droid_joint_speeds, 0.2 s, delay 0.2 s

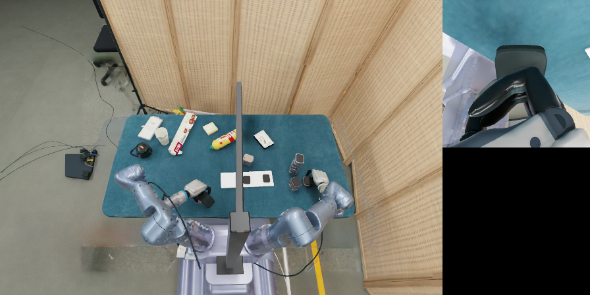R joints 30 -84 -22 -55 -56 57 32, 380 -453 17, 7 58 -81, 99 -11 0, 57, tips -25 92 116, -40 139 132, -35 80 77, -48 80 63, -63 77 56. L joints -52 -84 27 -107 69 74 15, 239 133 80, -37 -45 -81, 77 -63 0, 46, tips 14 96 111, 33 137 133, 34 76 83, 44 79 65, 61 78 58. Camera -173 17 1266, 52 3 -85, 4 -100 -1

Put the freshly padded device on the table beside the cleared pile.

[0.00, 0.01, 0.01, -0.01, 0.01, 0.00, -0.02, 0.30, -0.004, -0.011, 0.010, 0.001, 0.015, 0.000, 0.000, 0.000, 0.000, 0.000, 0.000, 0.000, 0.000, 0.000, 0.000, 0.00, 0.00, 0.00, 0.00, 0.00, 0.00, 0.00, 0.71, 0.000, 0.000, 0.000, 0.000, 0.000, 0.000, 0.000, 0.000, 0.000, 0.000, 0.000, 0.000, 0.000, 0.000, 0.000]
